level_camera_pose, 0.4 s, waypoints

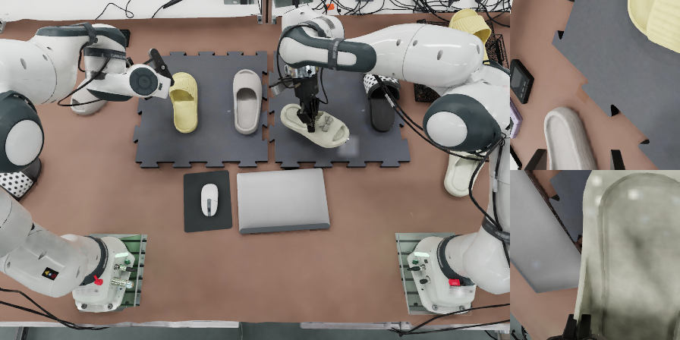R 164 897 447, 20 73 -65, 50 50 71, 6. L -439 903 651, -40 73 55, 37 68 -64, 52. Camera 1036, -2 95 32, 100 2 0
R541724362520573435550550571006 L390726413460573555537568436052

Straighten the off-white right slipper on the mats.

R542723361521572434549551571000 L386724414461576552537565433052
